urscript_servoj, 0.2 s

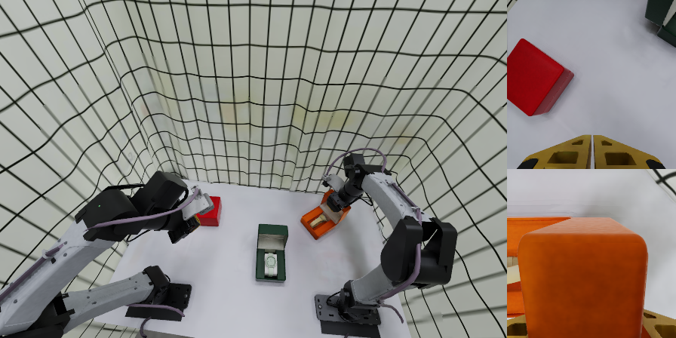R joints 0 92 74 -61 0 -36, 331 -311 124, 20 1 -98, 57 -81 11, 40. L joints -40 53 72 -78 1 14, 150 181 257, 39 -34 -85, -79 -61 -12, 0. Camera -110 7 793, 66 3 -75, 6 -100 2
servoj([-0.0010, 1.6059, 1.2963, -1.0562, 0.0019, -0.6230]) # right
rq_move(146) # right
servoj([-0.7042, 0.9285, 1.2641, -1.3637, 0.0149, 0.2449]) # left
rq_move(255) # left

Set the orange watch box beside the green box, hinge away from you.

rq_move(173) # right
